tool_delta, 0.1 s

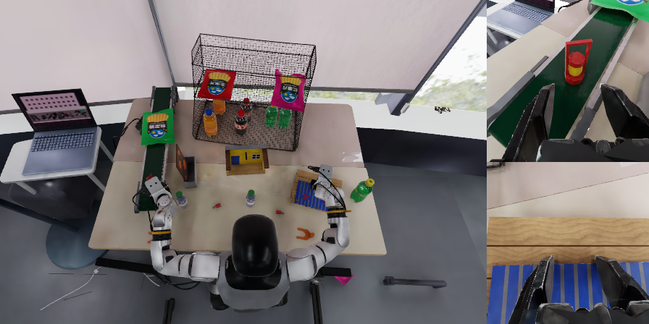R 339 1047 519, 16 82 55, 96 -1 -27, 42. L -340 1015 486, -51 48 72, 81 -2 59, 47. Camera 1126, 2 86 51, 100 -2 0

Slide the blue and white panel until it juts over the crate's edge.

R509501488500501500501 L500500500500500500501
